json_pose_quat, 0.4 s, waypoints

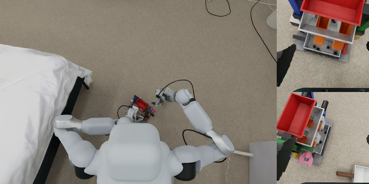R 445 -127 266, 22 58 -78, 93 -37 -1, 100. L 341 1 213, 49 -26 -83, -41 -91 4, 101. Camera 43 -14 1495, 34 0 -94, 1 -100 0
{"right": {"position": [0.445, -0.127, 0.266], "rotation": [0.190, -0.784, -0.526, -0.271], "gripper": 0.100}, "left": {"position": [0.341, 0.001, 0.213], "rotation": [0.078, 0.937, -0.195, 0.278], "gripper": 0.101}}

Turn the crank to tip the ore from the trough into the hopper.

{"right": {"position": [0.452, -0.125, 0.267], "rotation": [0.211, -0.801, -0.506, -0.241], "gripper": 0.101}, "left": {"rotation": [0.078, 0.938, -0.191, 0.280]}}
